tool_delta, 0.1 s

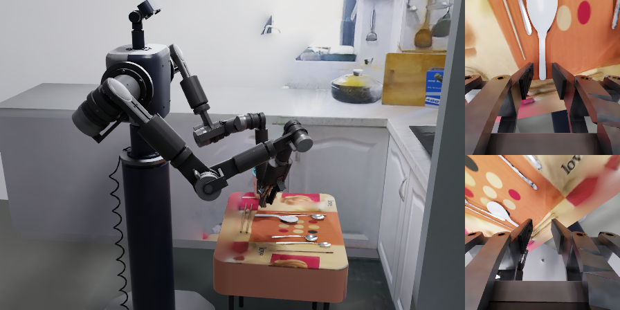R 121 784 1661, -21 92 32, -83 0 -56, 32. L 127 859 1817, 7 100 -3, -36 0 -93, 31. Camera 926, 0 34 94, 100 0 0

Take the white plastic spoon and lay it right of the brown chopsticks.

R500500500500500500501 L498500507501500500501
